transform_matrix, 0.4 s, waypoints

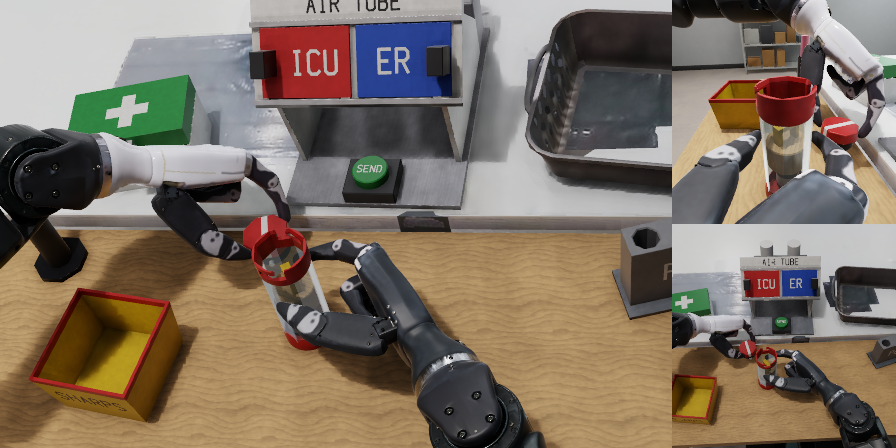R 437 72 53, 5 99 -9, 100 -5 -2, 41, tips 8 88 167, 8 148 177, -5 102 119, -25 104 120, -43 106 119. L 507 124 26, -20 -41 -89, 90 -44 0, 40, tips -17 84 166, -18 146 177, -2 100 118, 18 103 120, 36 106 119. Camera 18 -210 693, 58 31 -76, 22 -95 -22
right matrix: 0.022 0.999 0.048 0.437 0.092 -0.050 0.995 0.072 0.996 -0.018 -0.093 0.053; gripper: 0.041; thumb: 0.008 0.088 0.167; index: 0.008 0.148 0.177; middle: -0.005 0.102 0.119; ring: -0.025 0.104 0.120; little: -0.043 0.106 0.119
left matrix: 0.392 0.897 -0.204 0.507 0.796 -0.442 -0.415 0.124 -0.462 0.001 -0.887 0.026; gripper: 0.040; thumb: -0.017 0.084 0.166; index: -0.018 0.146 0.177; middle: -0.002 0.100 0.118; ring: 0.018 0.103 0.120; little: 0.036 0.106 0.119

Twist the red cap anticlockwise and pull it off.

right gripper: 0.000
left matrix: 0.401 0.897 -0.187 0.507 0.806 -0.442 -0.392 0.124 -0.435 0.006 -0.900 0.012; gripper: 0.000
